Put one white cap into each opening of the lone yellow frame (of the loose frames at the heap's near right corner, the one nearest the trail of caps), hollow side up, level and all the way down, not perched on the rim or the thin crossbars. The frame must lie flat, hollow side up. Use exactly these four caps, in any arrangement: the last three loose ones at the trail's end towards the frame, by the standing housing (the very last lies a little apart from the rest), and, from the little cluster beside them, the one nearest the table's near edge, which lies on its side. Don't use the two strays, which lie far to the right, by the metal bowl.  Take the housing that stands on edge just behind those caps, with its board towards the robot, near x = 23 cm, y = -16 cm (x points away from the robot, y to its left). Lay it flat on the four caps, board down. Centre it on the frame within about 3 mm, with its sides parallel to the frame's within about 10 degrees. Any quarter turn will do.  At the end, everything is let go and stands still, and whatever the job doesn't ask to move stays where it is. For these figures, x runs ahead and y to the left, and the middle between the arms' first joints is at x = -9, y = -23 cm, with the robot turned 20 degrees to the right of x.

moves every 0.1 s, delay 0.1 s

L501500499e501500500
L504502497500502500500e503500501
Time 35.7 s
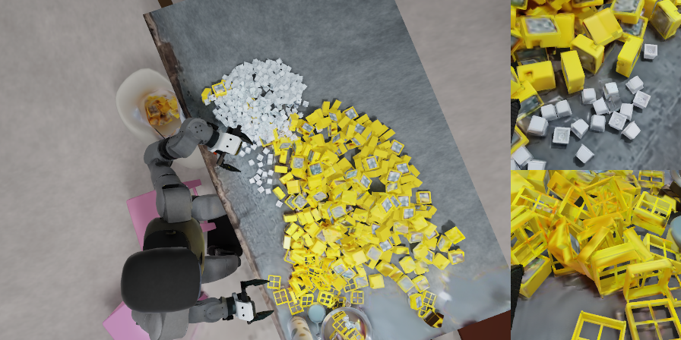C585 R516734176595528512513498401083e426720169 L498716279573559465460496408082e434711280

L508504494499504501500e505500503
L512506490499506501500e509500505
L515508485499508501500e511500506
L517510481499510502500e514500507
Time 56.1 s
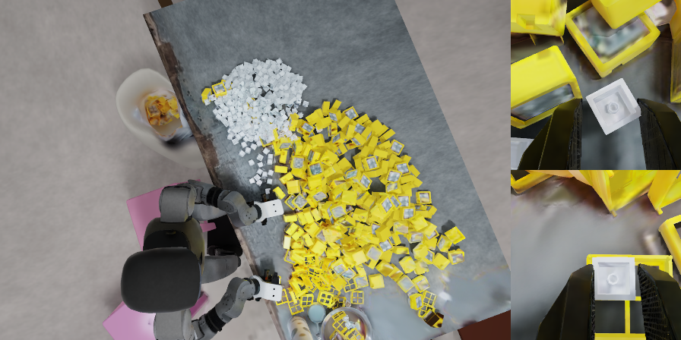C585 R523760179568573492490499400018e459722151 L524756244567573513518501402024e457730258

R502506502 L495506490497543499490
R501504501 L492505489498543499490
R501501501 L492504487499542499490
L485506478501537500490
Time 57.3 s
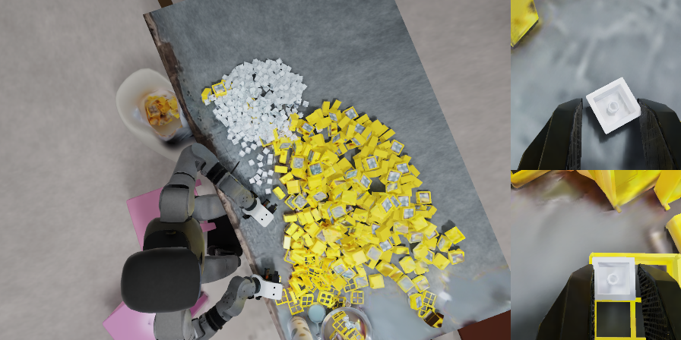C585 R523762180568573492490499401018e459722152 L514763230549574453433497426024e460717280

L504500507
L504500507
L503501506
L502501504
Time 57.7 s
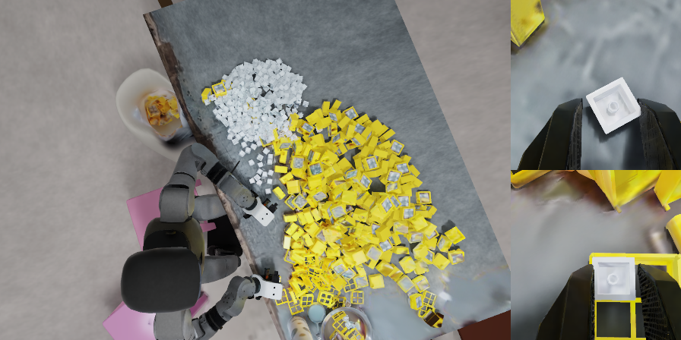C585 R523762180568573492490499401018e459722152 L515763231549574454433498425024e460717280

L501500503
hold
hold
hold
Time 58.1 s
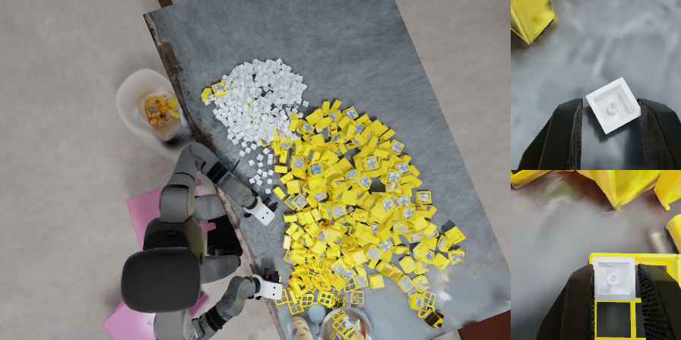C585 R523762180568573492490499401018e459722152 L515763232550574455434499425024e460717281

hold
R501500499
hold
hold
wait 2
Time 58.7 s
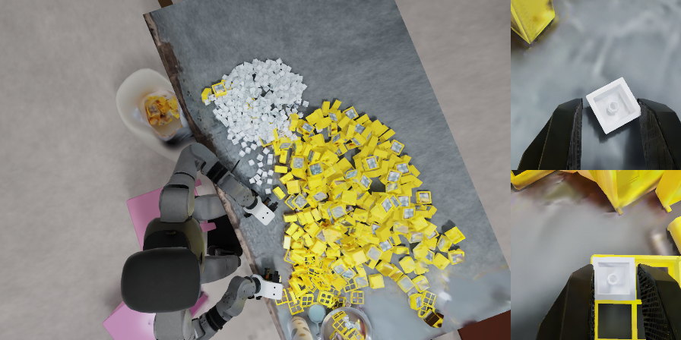C585 R523762180568573493490499400018e460722152 L515763232550574455434499425024e460717281

hold
R500500499500501500514 L499500499500500500514
R500500499501501500507 L500500499500500500511
L500500499500501500507
L501498498
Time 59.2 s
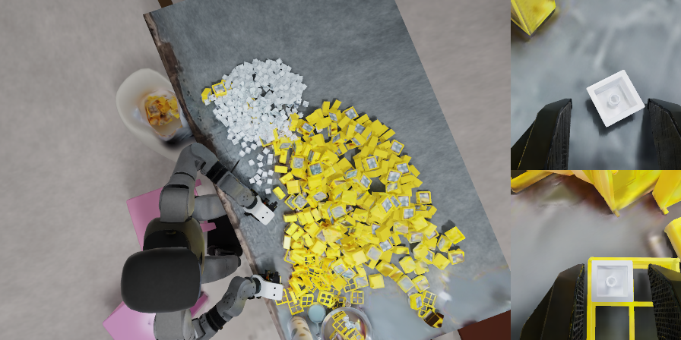C585 R524762179568573492490499401026e460722152 L515764232549575456434499425034e459717281

R499501500 L501498498
L502498498
L501499498
R499490502500498501500 L500488500500499500500
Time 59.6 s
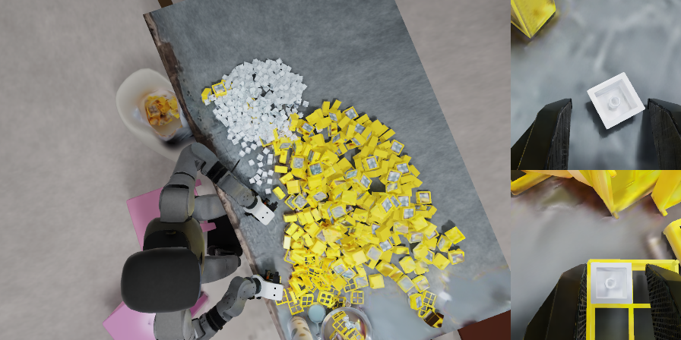C585 R524762179568573492489499401025e460722152 L515764232550574455434499425034e459717281

R499478504500497501500 L499478502500497500500
R496479525500481500500 L492479518500482503500
R494486546501466499500 L486488533501468506500
R491496559500456500500 L481495543501459508500
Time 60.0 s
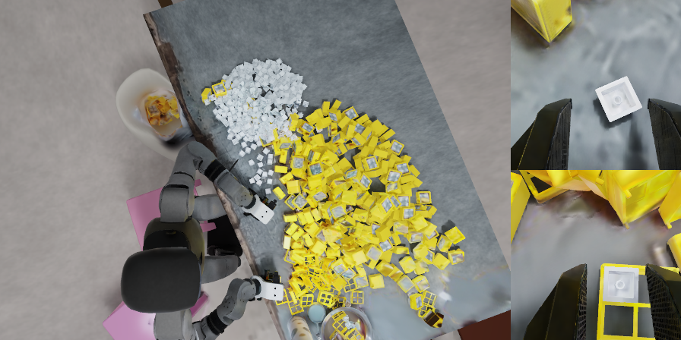C585 R524757183569573500501499400025e462721150 L514759235553575462443498418034e457717281

R488500563500453501500 L483495545501457507500
R487502561499453500500 L482497547502457507494
R486505557497454501500 L480498547502457508494
R486506556497454501500 L480499543502460508500
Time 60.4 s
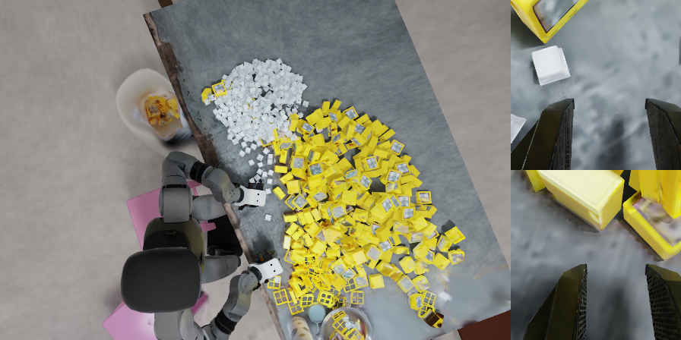C585 R521755205558572538554501416025e472717150 L508758250558581493493497400030e444721274

R486506556498455501500 L480500539501464507500
R487507551498458501500 L484501528501474506500
R490506546498462500500 L488501519500481504500
R494504533499472500500 L493502508499491503500
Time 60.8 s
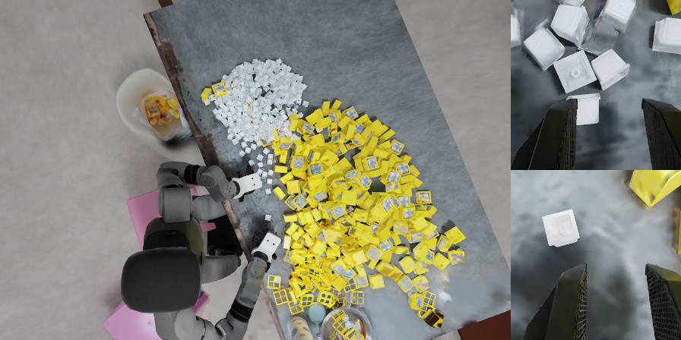C585 R517756225530573562589501455025e485713157 L503757263551584517532500405028e440724268

R497504521499481499500 L495503503499496502500e497498502
R499501510500491499500 L496503500
R503499505500496498500 L496503499
R504496504 L496503497
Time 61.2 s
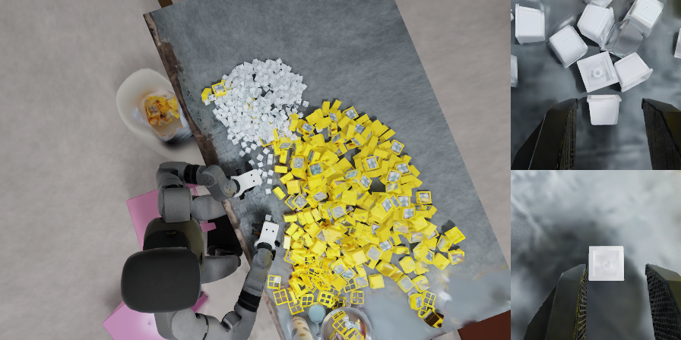C585 R514758232515573566597502476025e491711162 L502757265550584520538500408028e439724268

R505496503 L496503498
R505495503 L496503498
R505495503 L497502499
R504496503
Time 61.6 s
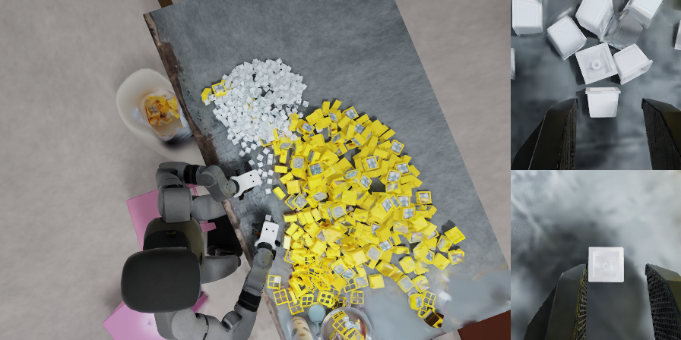C585 R515758232515573566597501476025e491710162 L501757264548585520538500408028e439723268

R503497502
R502498501
hold
hold
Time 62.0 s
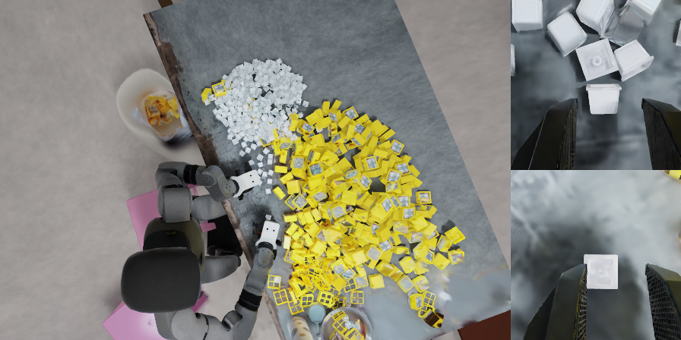C585 R516757232516573567597500476025e491711163 L501757264548586520538500408028e439723268

hold
R497506502
R495513504
R495517505
R497519503
R499514501499501501500
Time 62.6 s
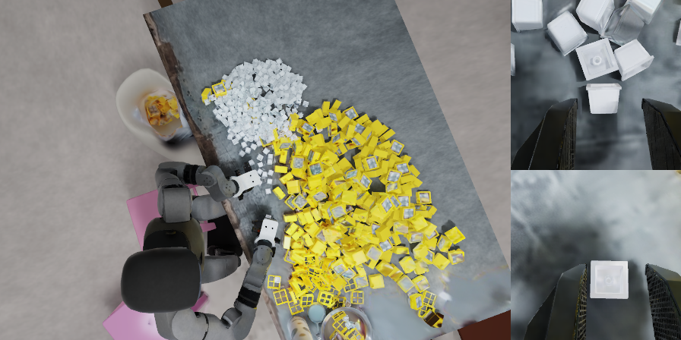C585 R515760234517573567597500476025e490712164 L501757264548586520538500408028e439723268

R498511501
R497507500
R497505500
R496504499
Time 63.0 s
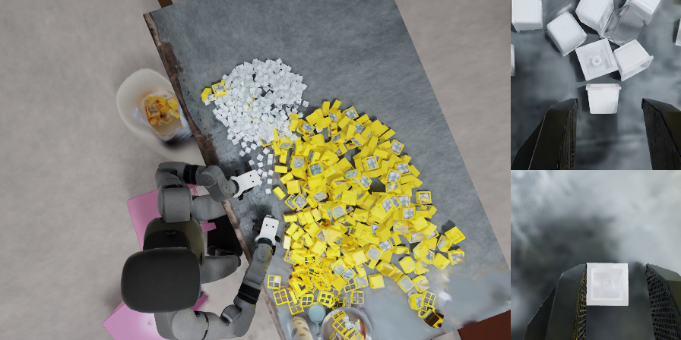C585 R516762234518573566597500475024e490713166 L501757264548585520538500408028e439723268

R496503499
R496503499500499501487
R496503499500499501487
R497502500500499501493
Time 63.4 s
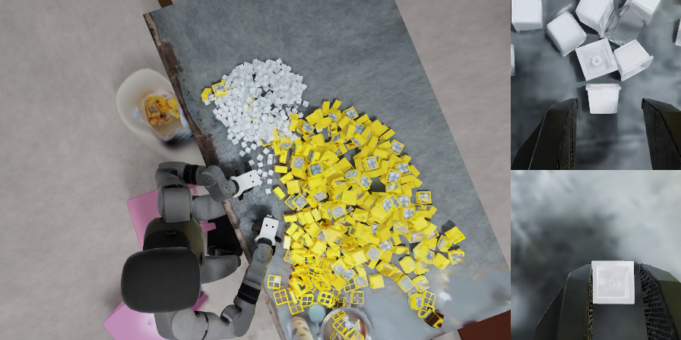C585 R515763234517573566597500475018e490713166 L501757264548585520538500408028e439723268

R498501500500500501495
R499502499499500500495
R499501499499500500495
R499496499499500500505
R499491499
R500481494500505501500
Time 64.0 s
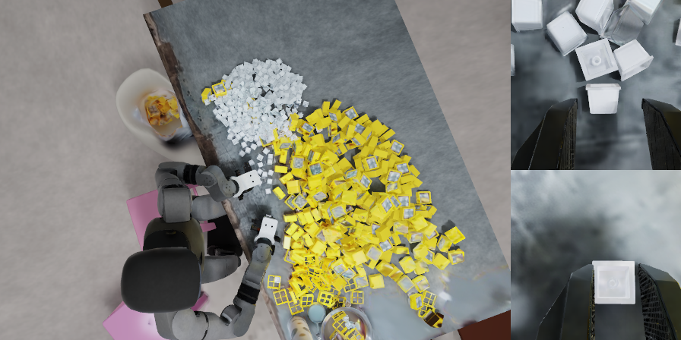C585 R514763234516574566597500477018e489713165 L501757264548585520538500408028e439723268

R504472489501510500500
R505476473502522499500
R503486460501532500500
R505491448501540500500
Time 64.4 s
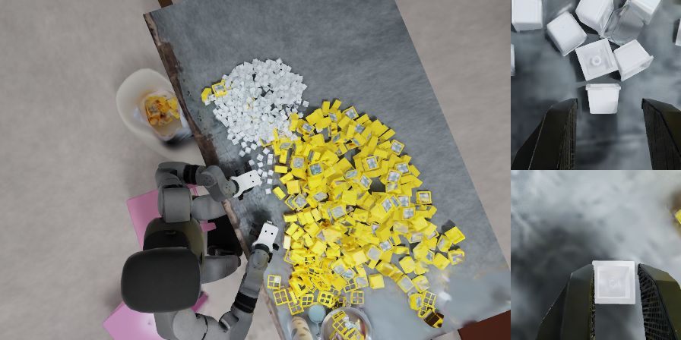C585 R515758227527574561591500459018e486713160 L501757264548585520538500408028e439723268

R508489446502543498500
R510489442501545497500
R511489442501546497500
R511489441501546497500
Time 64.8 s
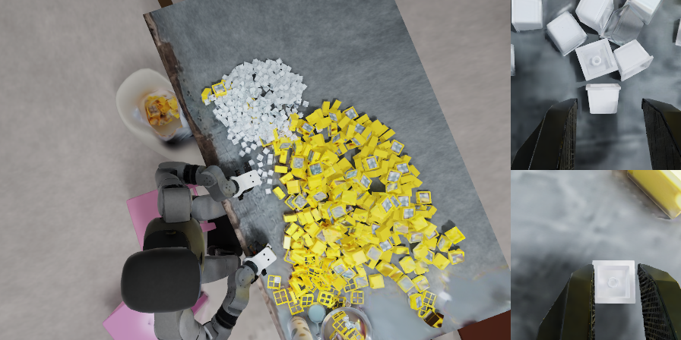C585 R516757205557575535553499415017e469719151 L501757264548585520538500408028e439723268

R510491439501546497500
R508492443501543497500
R507493448501540498500
R504501466501526498500
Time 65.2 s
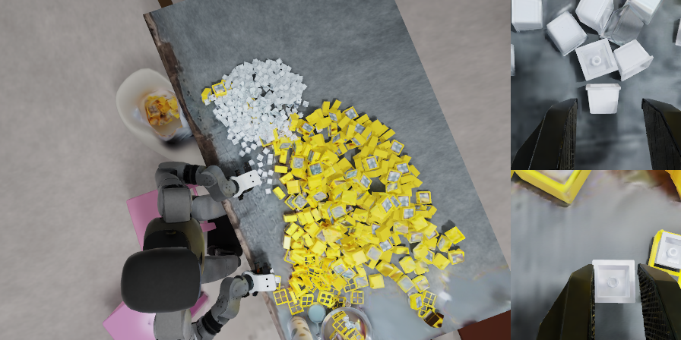C585 R518756187568573504509498400017e459721150 L501757264548585520538500408028e439723268

R502509480501515499500
R500509491500506500500
R500505497
hold
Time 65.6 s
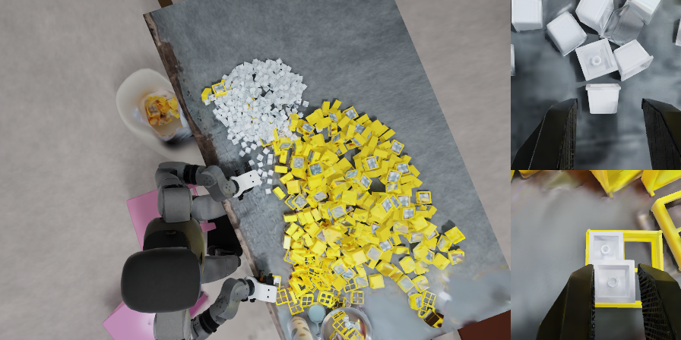C585 R519757179568573492490499401017e455722151 L501757264548585520538500408028e439723268

hold
hold
hold
hold
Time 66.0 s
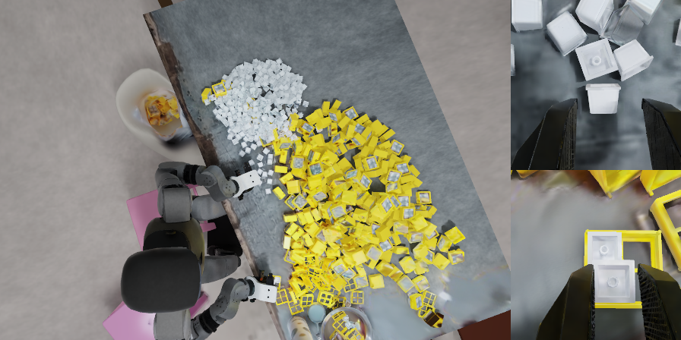C585 R519757179568573492489499401017e455722151 L501757264548585520538500408028e439723268

hold
hold
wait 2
L500507502
R501500500 L500513505
